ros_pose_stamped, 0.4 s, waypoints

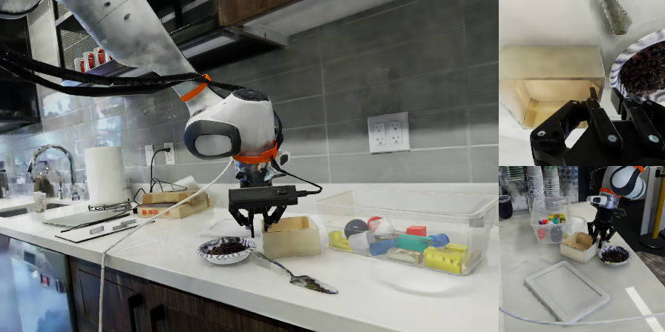R 631 -53 54, 34 29 -90, -61 79 2, 28. Camera 16 -514 266, 79 61 -6, 60 -79 -9
pose: {position: {x: 0.6313, y: -0.0534, z: 0.0543}, orientation: {x: -0.313, y: 0.922, z: 0.083, w: 0.212}}
gripper: {position: 0.0280}

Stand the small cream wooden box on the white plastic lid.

pose: {position: {x: 0.6433, y: -0.0571, z: 0.0497}, orientation: {x: -0.314, y: 0.922, z: 0.072, w: 0.217}}
gripper: {position: 0.0272}
